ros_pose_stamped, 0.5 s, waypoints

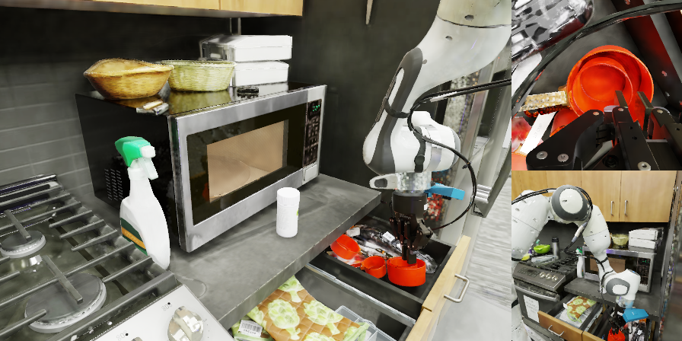R 360 -286 -50, -23 14 -96, -81 52 27, 16. Camera 147 451 451, 66 -65 -38, -70 -71 1
pose: {position: {x: 0.3597, y: -0.2862, z: -0.0496}, orientation: {x: 0.478, y: -0.868, z: -0.117, w: 0.067}}
gripper: {position: 0.0155}

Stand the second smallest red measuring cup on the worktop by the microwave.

pose: {position: {x: 0.3560, y: -0.2872, z: -0.0740}, orientation: {x: 0.478, y: -0.868, z: -0.117, w: 0.064}}
gripper: {position: 0.0151}
